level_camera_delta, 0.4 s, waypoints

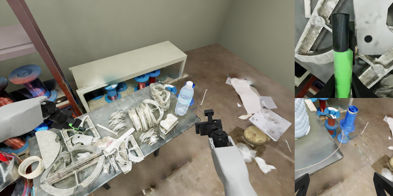R 346 726 442, 8 60 79, 98 -19 4, 89. L -398 704 402, 14 98 13, -30 17 -94, 21. Base. Camera 794, 1 76 65, 100 -2 0

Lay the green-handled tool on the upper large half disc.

R500500500500500500499 L448471465501513501479 B500500499
